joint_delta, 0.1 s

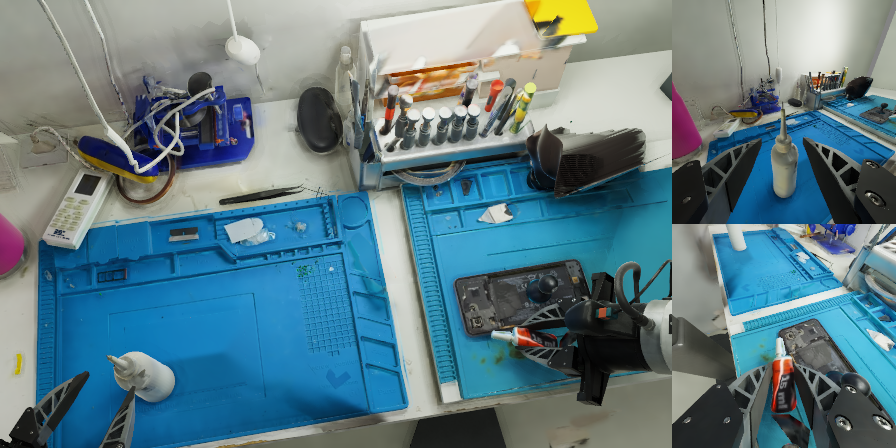R joints -140 -40 112 -117 9 10 53, 240 -258 53, 29 58 -76, 91 -42 3, 25. L joints 139 -95 -126 -125 -9 -3 -61, 250 230 142, 83 -49 -27, -51 -86 0, 50. Camera 95 13 851, 39 -7 -92, -18 -98 0

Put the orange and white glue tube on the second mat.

R469506530500474488542475 L500500500500500500500499
